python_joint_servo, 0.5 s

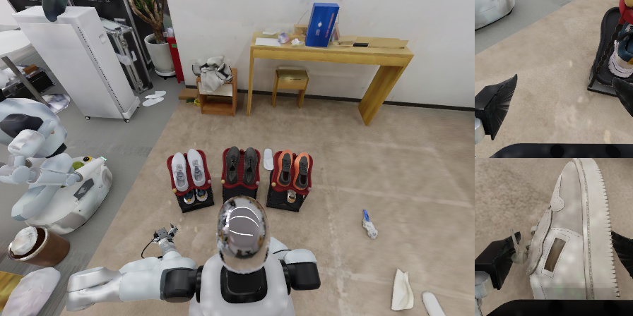R joints -49 73 -19 61 36 -10 13, 474 -65 29, 64 25 -72, 32 -95 -5, 87. L joints 64 -8 28 -122 -70 -37 -64, 358 449 340, 78 41 -47, 46 -89 0, 93. Camera -128 24 1557, 64 -4 -77, -7 -100 0
right.servo_j([-0.856, 1.270, -0.335, 1.073, 0.621, -0.167, 0.222])
right.gripper.move(0.087)
left.servo_j([1.116, -0.146, 0.491, -2.126, -1.216, -0.641, -1.125])
left.gripper.move(0.093)

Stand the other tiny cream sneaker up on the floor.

right.servo_j([-0.857, 1.266, -0.333, 1.084, 0.622, -0.172, 0.224])
right.gripper.move(0.020)
